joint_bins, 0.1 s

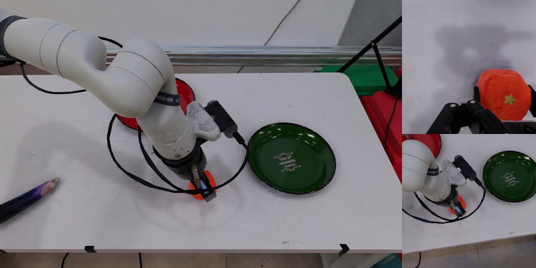R joints -136 -63 -12 -115 -74 -74 55, 449 -29 28, 22 -13 -97, -52 -86 0, 57. Camera 151 -213 643, 54 34 -77, 51 -86 -2

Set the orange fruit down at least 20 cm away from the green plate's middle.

127 128 128 127 127 129 129 48
